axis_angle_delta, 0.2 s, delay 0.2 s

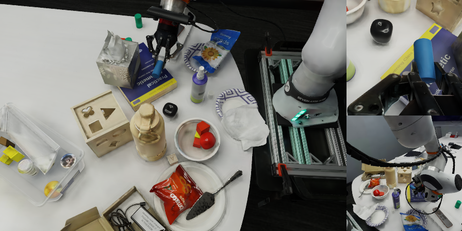R 478 -105 108, 21 72 -66, 97 -25 3, 28. Camera 398 478 848, 2 -45 -89, -100 -5 0

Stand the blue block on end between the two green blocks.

position: -0.8 0.1 0.4; rotation: -0.61 0.79 -0.02 1.5; gripper: 0.0
